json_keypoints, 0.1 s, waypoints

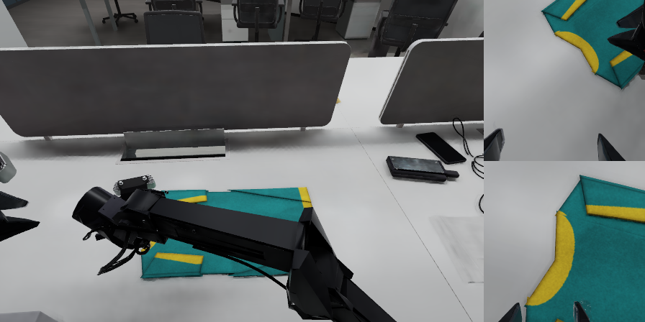R 304 193 112, 59 19 -78, 26 -96 -4, 36. L 261 377 228, 44 -46 -77, -71 -71 2, 67. Camera -35 -5 621, 72 -4 -69, -6 -100 0
{"right": {"points": [232.6, 169.9, 205.7, 296.4, 220.5, 113.1, 311.1, 166.0, 110.7]}, "left": {"points": [208.5, 432.2, 320.6, 230.4, 346.2, 228.9, 291.9, 407.3, 227.3]}}

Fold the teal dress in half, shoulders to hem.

{"right": {"points": [248.7, 174.3, 190.7, 311.7, 225.9, 98.0, 327.0, 170.8, 95.4]}, "left": {"points": [210.1, 432.9, 320.9, 230.3, 346.6, 229.1, 292.6, 407.0, 227.0]}}
